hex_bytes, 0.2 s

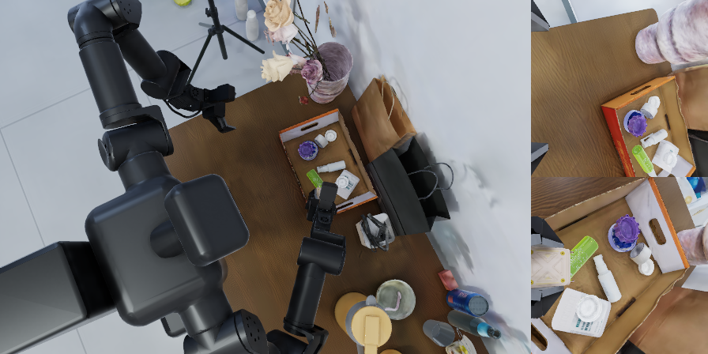R 158 1381 160, 12 78 61, 98 1 -20, 38. L -120 1334 426, 64 77 1, 1 1 -100, 106. Camera 1488, -2 99 16, 100 2 0

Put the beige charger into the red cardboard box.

81182C96189480471FFFF800800800800800800001
